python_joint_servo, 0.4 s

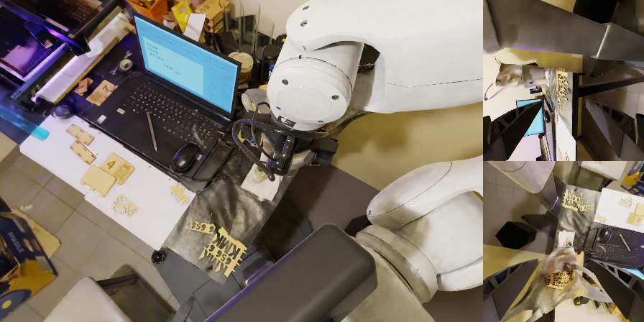R joints -86 58 113 -138 64 10 64, 215 -162 374, 0 0 -100, 84 55 0, 88. L joints 73 -2 16 -107 69 6 47, 86 193 66, 32 -84 -43, -16 40 -90, 88. Camera 113 7 848, 26 -19 -95, -59 -81 0
right.servo_j([-1.508, 1.009, 1.976, -2.411, 1.110, 0.173, 1.110])
right.gripper.move(0.088)
left.servo_j([1.271, -0.034, 0.285, -1.866, 1.213, 0.111, 0.825])
left.gripper.move(0.088)

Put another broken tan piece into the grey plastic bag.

right.servo_j([-1.658, 1.101, 2.119, -2.445, 1.154, 0.192, 0.960])
right.gripper.move(0.090)
